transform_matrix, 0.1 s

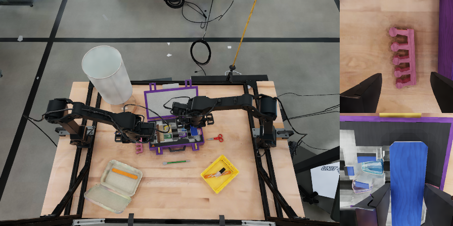R 69 -103 71, 0 0 -100, 14 -99 0, 33. L -9 180 68, 0 0 -100, 1 -100 0, 50. Camera -299 4 1055, 41 1 -91, 1 -100 -1
right matrix: 0.990 0.141 0.001 0.069 0.141 -0.990 -0.004 -0.103 0.001 0.004 -1.000 0.071; gripper: 0.033
left matrix: 1.000 0.009 -0.004 -0.009 0.009 -1.000 0.002 0.180 -0.004 -0.002 -1.000 0.068; gripper: 0.050

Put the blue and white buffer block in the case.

right matrix: 0.992 0.129 -0.007 0.067 0.129 -0.992 0.000 -0.099 -0.007 -0.001 -1.000 0.070; gripper: 0.000
left matrix: 0.993 0.114 -0.006 -0.009 0.114 -0.993 0.001 0.180 -0.006 -0.001 -1.000 0.065
